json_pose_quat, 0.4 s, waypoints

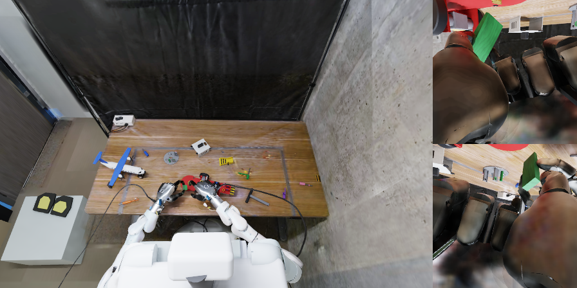R 402 81 129, 30 55 -78, -87 -18 -46, 42, tips -30 -136 240, -29 -189 242, -7 -144 142, 13 -146 138, 32 -150 128. L 437 135 79, 42 -70 -58, 87 12 48, 25, tips -32 151 231, -34 187 232, -12 152 144, 5 158 133, 24 162 123. Camera -106 -29 1373, 55 -2 -83, -2 -100 2
{"right": {"position": [0.402, 0.081, 0.129], "rotation": [0.329, -0.768, 0.547, 0.042], "gripper": 0.042, "thumb": [-0.030, -0.136, 0.240], "index": [-0.029, -0.189, 0.242], "middle": [-0.007, -0.144, 0.142], "ring": [0.013, -0.146, 0.138], "little": [0.032, -0.150, 0.128]}, "left": {"position": [0.437, 0.135, 0.079], "rotation": [0.449, 0.656, 0.600, -0.091], "gripper": 0.025, "thumb": [-0.032, 0.151, 0.231], "index": [-0.034, 0.187, 0.232], "middle": [-0.012, 0.152, 0.144], "ring": [0.005, 0.158, 0.133], "little": [0.024, 0.162, 0.123]}}

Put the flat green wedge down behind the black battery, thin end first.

{"right": {"rotation": [0.328, -0.767, 0.549, 0.046], "gripper": 0.040}, "left": {"position": [0.433, 0.124, 0.079], "rotation": [0.466, 0.629, 0.614, -0.107], "gripper": 0.000}}
